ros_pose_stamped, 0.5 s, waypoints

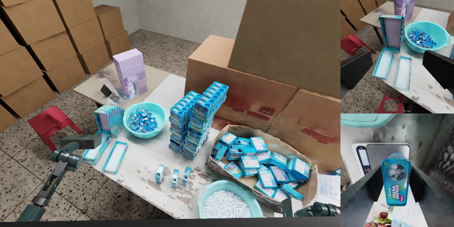R 223 -520 120, -1 0 -100, 93 -38 -1, 34. L 604 413 319, 75 1 -66, -1 -100 -3, 80. Base. Camera 106 -1 1047, 67 -1 -75, -1 -100 0
right_pose: {position: {x: 0.2228, y: -0.5202, z: 0.1197}, orientation: {x: -0.829, y: -0.559, z: 0.004, w: 0.002}}
right_gripper: {position: 0.0340}
left_pose: {position: {x: 0.6043, y: 0.4127, z: 0.3192}, orientation: {x: -0.910, y: 0.010, z: -0.415, w: 0.012}}
left_gripper: {position: 0.0800}
base: {forward: 0.0000, left: 0.0000, turn_left: 0.000}

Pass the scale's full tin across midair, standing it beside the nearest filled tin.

right_pose: {position: {x: 0.2285, y: -0.5183, z: 0.1432}, orientation: {x: -0.866, y: -0.499, z: -0.010, w: 0.020}}
right_gripper: {position: 0.0310}
left_pose: {position: {x: 0.6043, y: 0.4126, z: 0.3191}, orientation: {x: -0.910, y: 0.010, z: -0.415, w: 0.012}}
base: {forward: -0.0001, left: 0.0000, turn_left: 0.000}
